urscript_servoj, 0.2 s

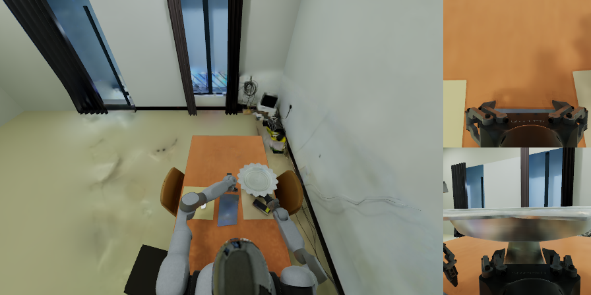R joints -50 59 3 68 35 13 -18, 683 -216 131, 89 45 -4, 45 -90 0, 67. L joints -6 -84 73 -44 -138 35 -47, 670 3 21, 31 -2 -95, -5 -100 0, 102. Camera -54 36 1300, 70 2 -72, 2 -100 -1
servoj([-0.8666, 1.0224, 0.0505, 1.1935, 0.6136, 0.2337, -0.3063]) # right
rq_move(87) # right
servoj([-0.1122, -1.4631, 1.2805, -0.7737, -2.4140, 0.6131, -0.8213]) # left
rq_move(0) # left

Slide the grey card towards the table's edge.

rq_move(190) # right
servoj([-0.1105, -1.4640, 1.2820, -0.7765, -2.4141, 0.6137, -0.8234]) # left
